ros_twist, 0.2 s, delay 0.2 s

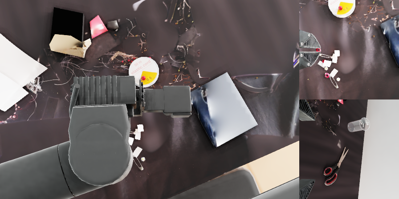R 369 -318 216, 76 25 -59, 30 -95 -2, 108. L 302 69 51, -1 0 -100, -96 27 1, 9. Camera 162 52 850, 20 -6 -98, -30 -95 0

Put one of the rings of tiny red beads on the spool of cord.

right_twist: {linear: {x: 0.000, y: 0.000, z: 0.000}, angular: {x: 0.00, y: 0.00, z: 0.00}}
right_gripper: {position: 0.108}
left_twist: {linear: {x: 0.109, y: -0.065, z: 0.006}, angular: {x: -0.01, y: -0.02, z: 0.01}}
left_gripper: {position: 0.007}
